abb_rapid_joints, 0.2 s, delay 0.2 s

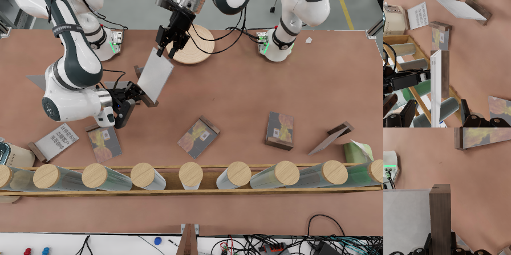R joints 17 16 1 -102 39 93 -38, 449 -194 290, -51 49 -70, 51 -49 -71, 24. L joints -59 0 -4 -119 36 156 51, 342 -85 407, 50 -47 -73, -42 60 -68, 61. Camera 874 19 1046, -35 0 -94, -1 100 0
T_ROB_R: MoveAbsJ [17.3,15.8,0.7,-102.3,38.8,92.6,-38.3], vmax, fine, tool0;
T_ROB_R: g_MoveTo 23.8;
T_ROB_L: MoveAbsJ [-58.9,-0.5,-4.3,-118.8,35.9,156.3,50.9], vmax, fine, tool0;
T_ROB_L: g_MoveTo 60.7;

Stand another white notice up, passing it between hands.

T_ROB_R: g_MoveTo 0.4;
T_ROB_L: MoveAbsJ [-58.3,3.6,-3.4,-116.6,39.6,159.6,48.9], vmax, fine, tool0;
T_ROB_L: g_MoveTo 2.4;
